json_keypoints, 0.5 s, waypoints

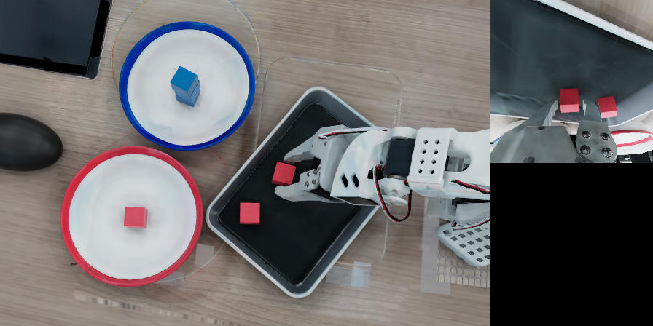R 189 2 23, 55 -1 -84, 9 100 4, 26. Camera 211 122 666, 4 -19 -98, -98 -19 0
{"arm": {"points": [122.9, 2.9, 123.4, 186.8, -21.4, 22.2, 190.8, 24.4, 24.2]}}

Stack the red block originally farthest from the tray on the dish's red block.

{"arm": {"points": [122.9, 7.1, 122.6, 187.9, -7.1, 21.7, 189.8, 20.9, 22.9]}}
